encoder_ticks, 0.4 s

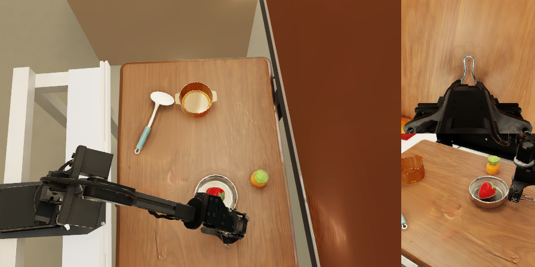R joints -14 25 14 3 53 65, 331 -82 29, 1 1 -100, -99 -14 -1, 20. Camera 277 -122 829, 3 30 -95, 100 -10 0
1886,2332,2207,2086,2650,2785,20

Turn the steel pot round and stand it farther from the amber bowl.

1886,2333,2208,2082,2649,2789,38
